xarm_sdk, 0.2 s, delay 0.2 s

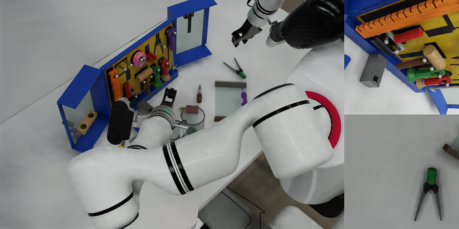R 411 -244 120, 36 -10 -93, 27 96 0, 23. L 360 94 178, 50 -64 -59, 25 -54 80, 23. Camera -146 582 1050, 43 -42 -80, -70 -72 0
right.set_servo_cartesian([410.9, -244.2, 120.5, 179.8, 21.9, 164.2])
right.set_gripper_position(313)
left.set_servo_cartesian([360.0, 93.6, 177.7, 126.1, -6.1, 33.3])
left.set_gripper_position(301)

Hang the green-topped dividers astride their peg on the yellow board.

right.set_servo_cartesian([410.9, -244.1, 120.3, 179.8, 21.9, 164.2])
right.set_gripper_position(305)
left.set_servo_cartesian([334.1, 143.7, 163.3, 128.9, -32.4, 15.6])
left.set_gripper_position(303)
